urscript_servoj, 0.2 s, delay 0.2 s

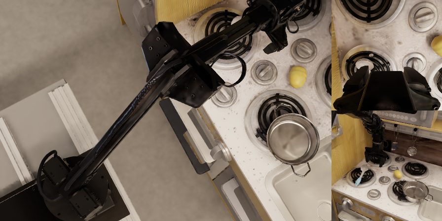R joints 12 50 -24 6 63 6, 426 105 78, -4 9 -100, 6 -99 -9, 56. Camera 97 -109 923, 11 20 -97, 87 -49 0
servoj([0.2070, 0.8725, -0.4119, 0.1016, 1.0963, 0.0987])
rq_move(0)

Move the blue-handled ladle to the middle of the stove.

servoj([0.3062, 0.7219, -0.1121, 0.0510, 0.9323, 0.1139])
